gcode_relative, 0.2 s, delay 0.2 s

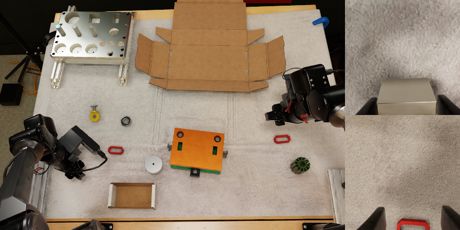R 311 -220 93, 27 5 -96, 17 -98 0, 46. L 196 373 22, -1 0 -100, -64 -77 0, 47. Camera 11 33 853, 37 6 -93, 0 -100 -7

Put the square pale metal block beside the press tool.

T1 G91 G1 X14.7 Y-14.6 Z-3.0 A-0.4 B0.9 C-0.6 S45.8
T2 G91 G1 X0.0 Y0.0 Z0.0 A0.0 B0.0 C0.0 S26.3
